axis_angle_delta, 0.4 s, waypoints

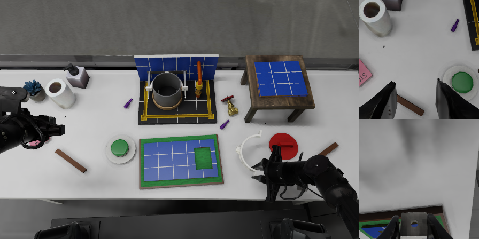R 170 -231 81, 19 41 -89, -96 26 -9, 22. L 256 323 304, 57 -1 -82, -8 -100 -4, 35. Camera 3 5 849, 42 -1 -91, -2 -100 0

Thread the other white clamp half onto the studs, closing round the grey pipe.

right position: -0.8 1.0 2.0; rotation: 0.02 -0.24 0.97 11.9; gripper: 0.0
left position: 2.4 -4.7 -1.9; rotation: 0.38 0.41 -0.83 12.4; gripper: 3.6
